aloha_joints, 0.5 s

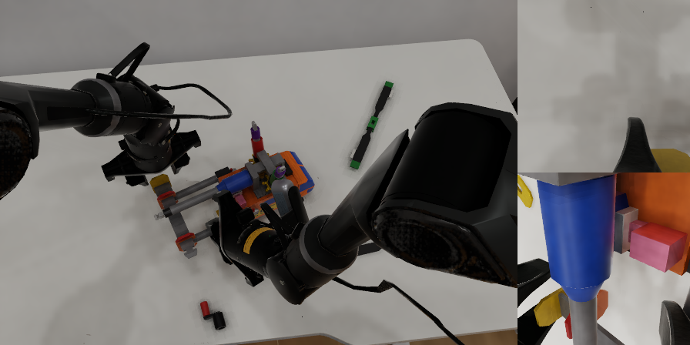R joints 54 140 -60 23 -36 92, 313 53 68, 57 45 -68, -66 -25 -71, 12. L joints -27 134 -83 21 33 -63, 417 141 84, 20 6 -98, 33 -95 1, 44. Camera 19 24 718, 51 -6 -86, -11 -99 0
[-0.464, 2.347, -1.454, 0.375, 0.569, -1.095, 0.44, 0.941, 2.447, -1.040, 0.407, -0.629, 1.604, 0.12]

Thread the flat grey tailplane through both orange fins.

[-0.430, 2.370, -1.526, 0.267, 0.644, -0.965, 0.45, 0.941, 2.447, -1.040, 0.407, -0.629, 1.604, 0.03]
